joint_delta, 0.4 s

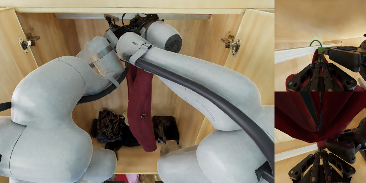R joints 18 -37 12 -133 43 193 147, 482 -5 1036, 94 33 7, -33 94 1, 6. L joints -2 -38 -7 -133 -127 135 122, 489 -1 1002, 64 -70 32, -72 -69 -4, 5. Camera -310 0 1172, 81 0 -59, 0 -100 1

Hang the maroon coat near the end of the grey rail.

R482498509510502486500495 L503499499489493493509495
